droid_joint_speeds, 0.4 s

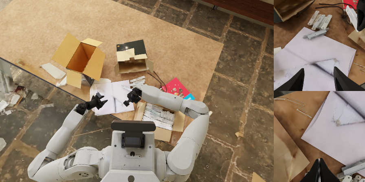R joints -59 -34 87 101 10 -18 71, 455 38 141, -12 23 -96, 68 73 9, 3. L joints -24 54 0 -121 35 26 26, 445 251 206, 56 -63 -53, -74 -67 2, 45. Camera 50 -6 1447, 36 0 -93, 5 -100 1

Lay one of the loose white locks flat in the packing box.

[0.04, -0.15, 0.08, 0.31, 0.10, 0.14, -0.06, 1.00, 0.00, 0.00, 0.00, 0.00, 0.00, 0.00, 0.00, 0.50]
